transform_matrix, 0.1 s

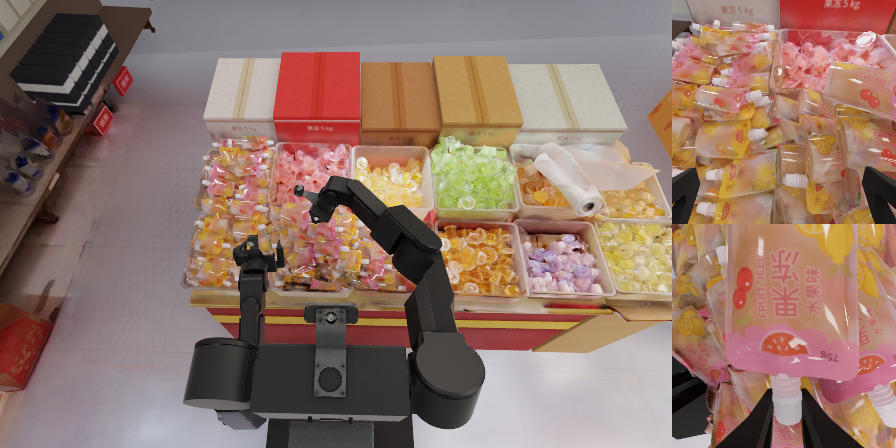R 541 77 298, -4 38 -92, 95 -28 -16, 16. L 437 235 321, 93 2 -37, 3 -100 1, 99. Camera -115 -26 1404, 50 3 -87, 2 -100 -2
right matrix: 0.323 0.946 -0.039 0.541 0.879 -0.284 0.383 0.077 0.351 -0.158 -0.923 0.298; gripper: 0.016
left matrix: 0.372 0.030 0.928 0.437 0.022 -0.999 0.024 0.235 0.928 0.011 -0.372 0.321; gripper: 0.099

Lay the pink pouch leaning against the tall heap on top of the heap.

right gripper: 0.000
